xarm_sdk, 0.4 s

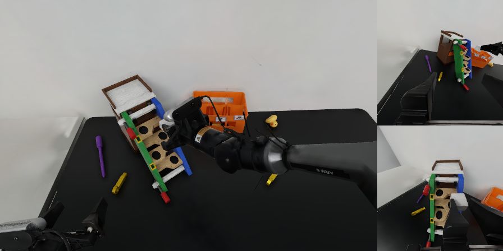R 385 102 219, 66 65 -37, 68 -73 -7, 31. L 175 288 201, 94 -6 -33, 0 -99 17, 100. Camera 27 36 628, 65 3 -76, -1 -100 -4
right.set_servo_cartesian([385.4, 101.5, 219.3, -169.8, -67.9, 33.6])
right.set_gripper_position(262)
left.set_servo_cartesian([175.0, 288.3, 201.2, 152.9, -68.1, 25.5])
left.set_gripper_position(850)

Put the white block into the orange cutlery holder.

right.set_servo_cartesian([414.6, 74.7, 229.4, -169.5, -63.9, 34.5])
right.set_gripper_position(214)
left.set_servo_cartesian([175.1, 288.2, 201.3, 152.7, -68.1, 25.7])
